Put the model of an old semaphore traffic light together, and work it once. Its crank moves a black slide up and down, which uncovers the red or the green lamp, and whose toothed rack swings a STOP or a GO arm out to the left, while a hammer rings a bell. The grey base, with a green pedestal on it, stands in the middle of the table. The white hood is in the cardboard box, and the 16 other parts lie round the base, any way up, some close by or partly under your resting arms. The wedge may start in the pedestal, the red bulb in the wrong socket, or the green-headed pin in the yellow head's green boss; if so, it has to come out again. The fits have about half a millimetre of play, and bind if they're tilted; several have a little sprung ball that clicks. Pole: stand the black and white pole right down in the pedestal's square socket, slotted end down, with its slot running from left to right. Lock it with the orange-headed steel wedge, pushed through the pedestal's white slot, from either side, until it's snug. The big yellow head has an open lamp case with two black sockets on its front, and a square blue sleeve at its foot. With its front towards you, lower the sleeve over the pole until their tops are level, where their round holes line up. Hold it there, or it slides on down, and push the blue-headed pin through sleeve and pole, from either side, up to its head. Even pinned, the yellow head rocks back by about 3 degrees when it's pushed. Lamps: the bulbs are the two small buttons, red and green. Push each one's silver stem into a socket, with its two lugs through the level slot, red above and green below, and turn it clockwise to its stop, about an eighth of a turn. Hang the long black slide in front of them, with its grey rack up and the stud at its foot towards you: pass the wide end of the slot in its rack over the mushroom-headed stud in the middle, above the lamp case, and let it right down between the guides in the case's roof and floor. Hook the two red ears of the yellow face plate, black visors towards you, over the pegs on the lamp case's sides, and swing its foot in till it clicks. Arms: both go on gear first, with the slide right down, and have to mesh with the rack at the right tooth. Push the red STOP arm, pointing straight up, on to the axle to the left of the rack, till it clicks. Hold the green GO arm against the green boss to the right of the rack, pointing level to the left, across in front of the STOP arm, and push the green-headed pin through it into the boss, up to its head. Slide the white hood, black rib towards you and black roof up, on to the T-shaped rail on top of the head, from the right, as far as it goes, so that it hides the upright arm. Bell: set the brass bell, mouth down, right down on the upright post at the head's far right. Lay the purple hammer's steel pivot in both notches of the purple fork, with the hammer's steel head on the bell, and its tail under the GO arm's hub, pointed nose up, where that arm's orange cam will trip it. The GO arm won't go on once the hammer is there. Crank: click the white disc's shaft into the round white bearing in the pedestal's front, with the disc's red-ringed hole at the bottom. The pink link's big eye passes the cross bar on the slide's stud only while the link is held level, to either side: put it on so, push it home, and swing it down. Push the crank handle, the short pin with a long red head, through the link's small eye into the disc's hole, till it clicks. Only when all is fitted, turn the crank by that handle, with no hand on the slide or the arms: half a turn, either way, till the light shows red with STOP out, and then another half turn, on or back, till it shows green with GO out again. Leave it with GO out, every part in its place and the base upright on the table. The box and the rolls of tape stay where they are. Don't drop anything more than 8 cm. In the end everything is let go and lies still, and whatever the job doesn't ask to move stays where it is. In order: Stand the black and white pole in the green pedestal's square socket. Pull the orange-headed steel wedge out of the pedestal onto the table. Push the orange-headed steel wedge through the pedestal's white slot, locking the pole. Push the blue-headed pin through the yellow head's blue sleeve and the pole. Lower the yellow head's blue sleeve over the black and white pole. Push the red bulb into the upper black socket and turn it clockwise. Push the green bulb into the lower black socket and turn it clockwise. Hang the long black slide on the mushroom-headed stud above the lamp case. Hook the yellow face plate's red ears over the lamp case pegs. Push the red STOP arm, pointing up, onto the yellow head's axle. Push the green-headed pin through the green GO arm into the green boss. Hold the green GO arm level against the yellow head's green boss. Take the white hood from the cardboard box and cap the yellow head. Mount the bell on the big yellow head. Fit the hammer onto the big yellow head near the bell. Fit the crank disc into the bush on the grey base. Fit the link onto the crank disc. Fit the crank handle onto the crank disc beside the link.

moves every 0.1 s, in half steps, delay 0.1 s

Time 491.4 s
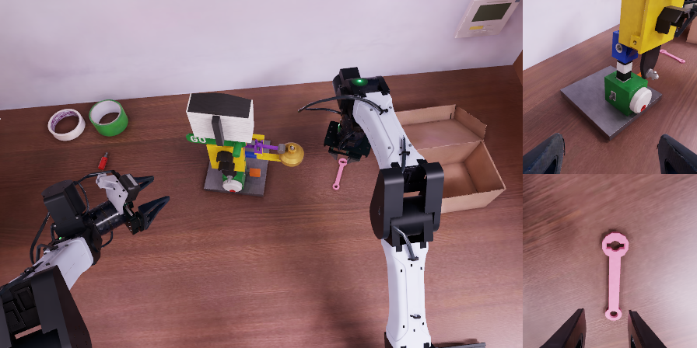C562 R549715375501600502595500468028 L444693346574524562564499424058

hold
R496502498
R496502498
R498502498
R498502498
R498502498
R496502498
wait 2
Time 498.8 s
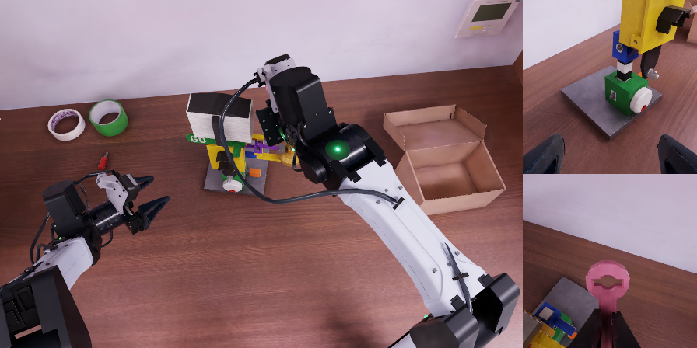C562 R504641363473546585591484538008 L444693346574524563565499424058

R487388391551478479492
R491396389551480479492
R482436407544482471492
R469472424538484464492
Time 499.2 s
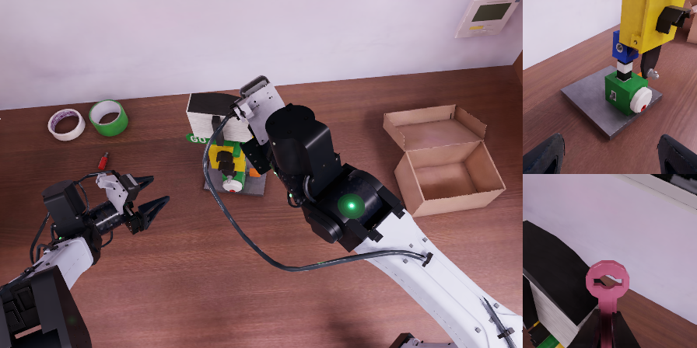C562 R496627346461526588582467546008 L444693346574524563565499424058

R447524447531486454492
R432558458525486447492
R428574460524486443492
R424586457522484441492
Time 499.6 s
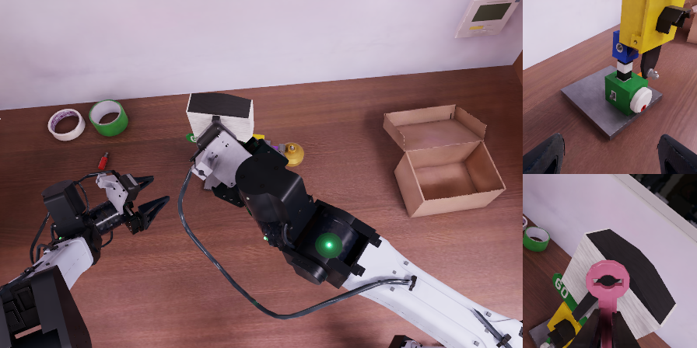C562 R481635336455524586566444551008 L444693346574524563565499424058

R432590462526488441492
R442584470529492446492
R466590504533508450492
R484598535535522452492
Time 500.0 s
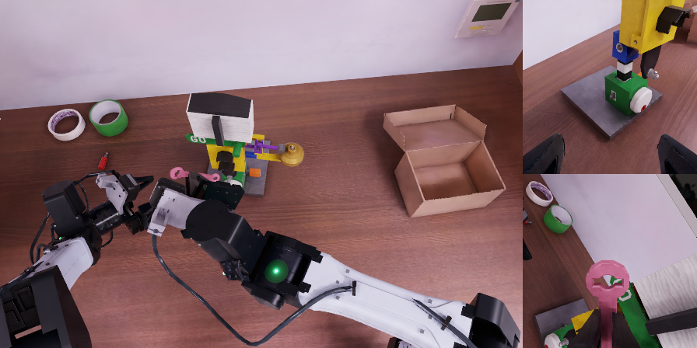C562 R467651330453524585545424547009 L444693346574524563565499424058

R512610559535536450492
R532618566533544450492
R548618559529546450492
R559620554525548447492
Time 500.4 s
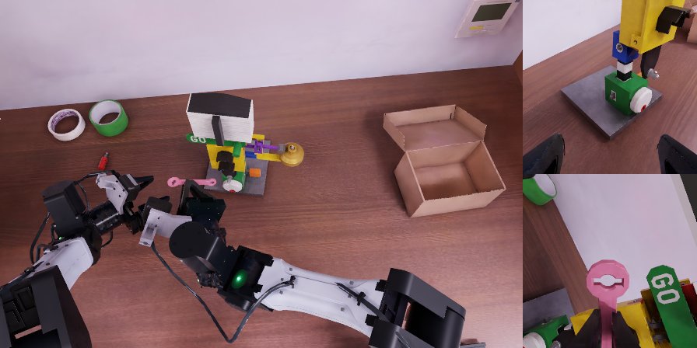C562 R465672338470515594536410526008 L444693346574524563565499424058

R570618540521546447492
R580618535517546447492
R592612530511546449492
R597606526509546450492
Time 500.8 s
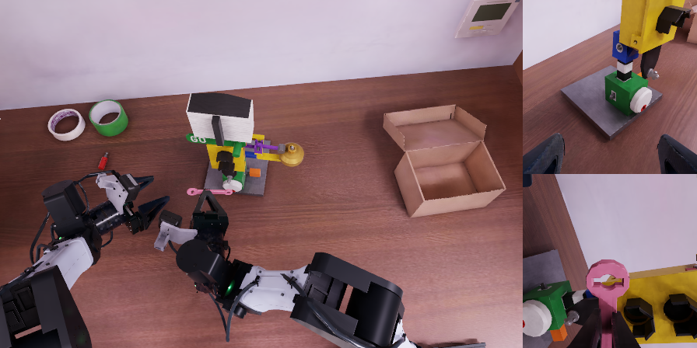C562 R472693342491509599520403510008 L444693346574524563565499424058

R586578531506538460492
R576556539502532464492
R555522543501522476492
R539500543501516486492
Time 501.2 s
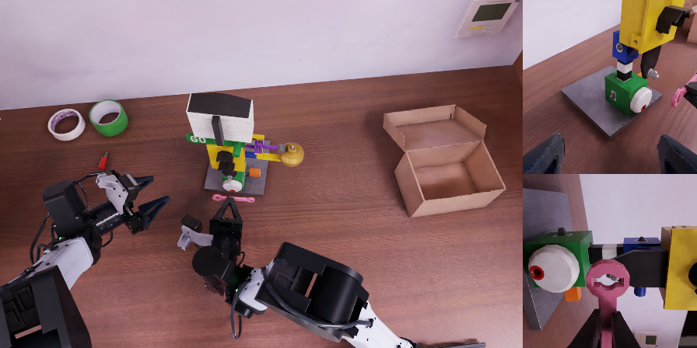C562 R482705347506506600505400506008 L444693346574524563565499424058

R522490531500510492492
R513486521502508496492
R507486516502506498492
R507486516
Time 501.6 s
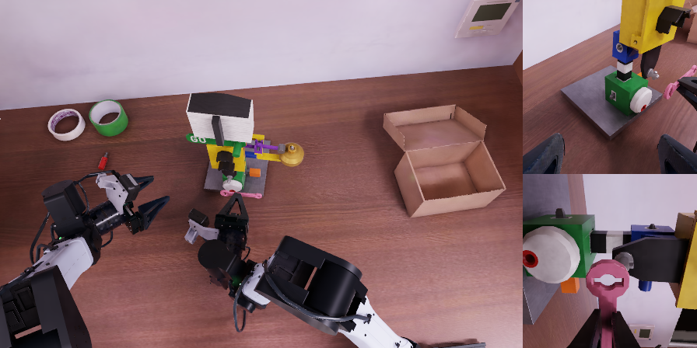C562 R484706349508506599502400506008 L444693346574524563565499424058

R507486516502506500492
R507486516502506502492
R505486514
R504488508
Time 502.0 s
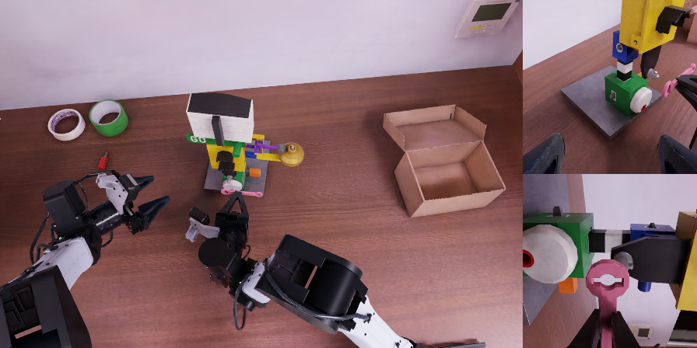C562 R485705350510506599502400505008 L444693346574524563565499424058

R502492504
R500494502
R500494502
R502496500
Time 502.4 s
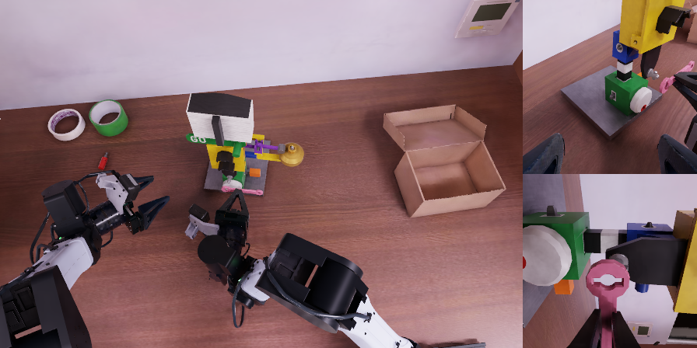C562 R485705351511505599502400505008 L444693346574524563565499424058

R500496500
hold
R500496500
R500496500
R500496500
R500496500
R500496500
hold
R500496500
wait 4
R502496502
R504494504
R506494506502498502492
R504492506
R500494502
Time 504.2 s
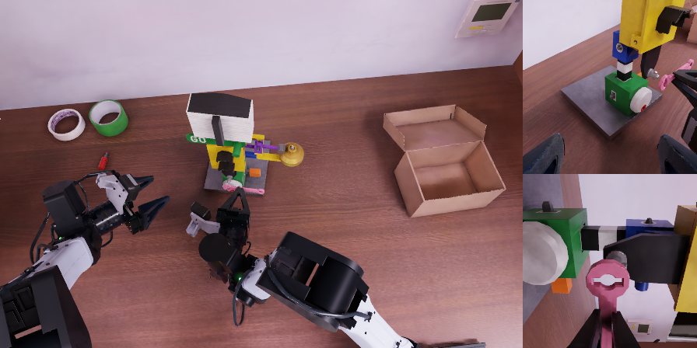C562 R486704352512505599503400504008 L444693346574524563565499424058

R498498500
R496498498
R496498498
R498498500
R498498502
R500500502
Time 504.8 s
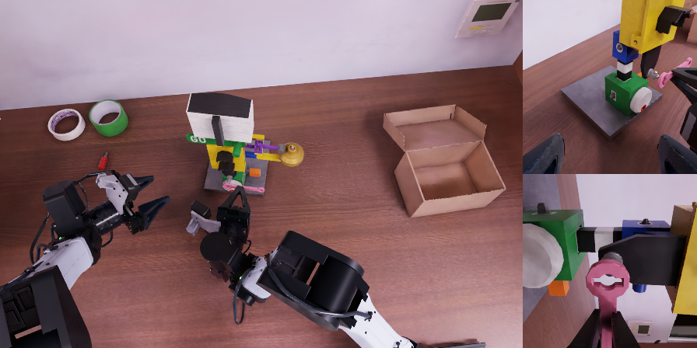C562 R486704352511505599503400504008 L444693346574524563565499424058

R502500504
R502502502
hold
hold
